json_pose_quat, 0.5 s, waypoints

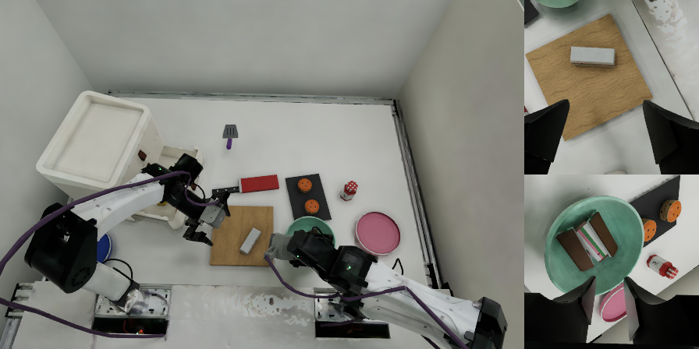R 153 -199 118, 55 17 -82, 84 -13 53, 33. L 187 70 117, -34 -73 -60, -91 42 -1, 90. Camera -89 -42 963, 47 0 -88, 3 -100 2
{"right": {"position": [0.153, -0.199, 0.118], "rotation": [0.128, 0.702, 0.646, 0.271], "gripper": 0.033}, "left": {"position": [0.187, 0.070, 0.117], "rotation": [0.376, 0.478, -0.756, 0.243], "gripper": 0.090}}

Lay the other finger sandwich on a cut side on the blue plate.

{"left": {"position": [0.196, 0.017, 0.096], "rotation": [0.442, 0.432, -0.735, 0.279], "gripper": 0.091}}
